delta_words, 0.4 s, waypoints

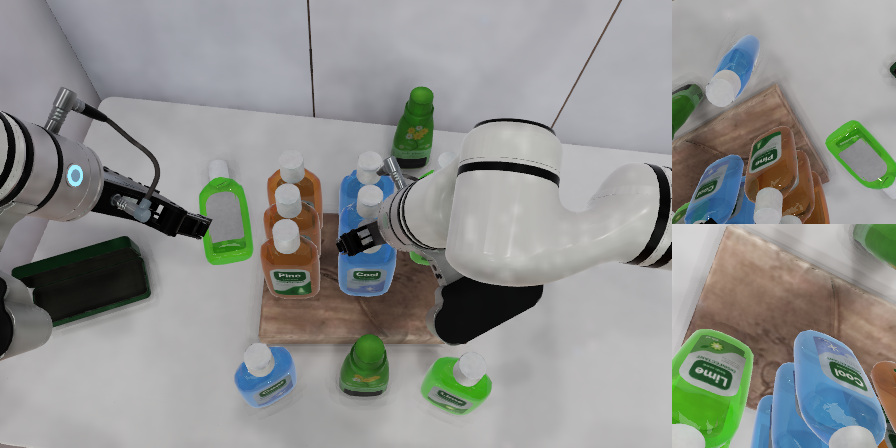R 38 565 295, -19 90 38, -89 0 -46, 47. L -153 447 257, 23 91 36, -86 2 50, 56. Camera 764, 0 88 48, 100 0 0

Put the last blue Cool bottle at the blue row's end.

R right 20 up 55 near 5 tipnear 2 cw 3 tipright 1 open 1 L right 35 down 35 near 45 tipnear 6 ccw 11 tipleft 3 open 1
